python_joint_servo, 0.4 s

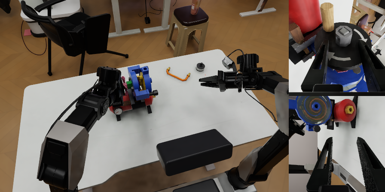R joints -12 100 -65 20 60 24, 359 -262 187, 50 78 -38, 4 -46 -89, 34. L joints -30 114 -94 23 5 -111, 429 82 185, 68 -26 -68, 70 -1 71, 41. Camera -51 109 805, 55 -16 -82, -27 -96 0
right.servo_j([-0.207, 1.738, -1.130, 0.341, 1.042, 0.420])
right.gripper.move(0.034)
left.servo_j([-0.531, 1.982, -1.643, 0.397, 0.096, -1.942])
left.gripper.move(0.041)

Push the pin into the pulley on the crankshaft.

left.servo_j([-0.480, 1.917, -1.636, 0.539, 0.150, -1.873])
